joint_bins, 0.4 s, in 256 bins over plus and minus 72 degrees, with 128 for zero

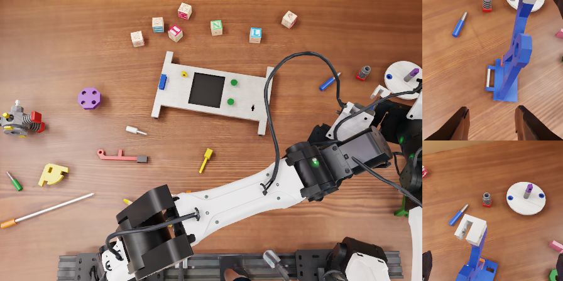R joints -18 55 48 -31 0 0, 299 -341 236, 76 -23 -61, -29 -96 0, 95. L joints -69 116 99 -32 -21 -30, 256 -227 186, 55 -45 -70, -55 -83 10, 37. Camera 37 35 886, 30 0 -95, -1 -100 -1

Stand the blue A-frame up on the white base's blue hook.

128 128 128 128 128 128 255 128 128 128 128 128 128 100
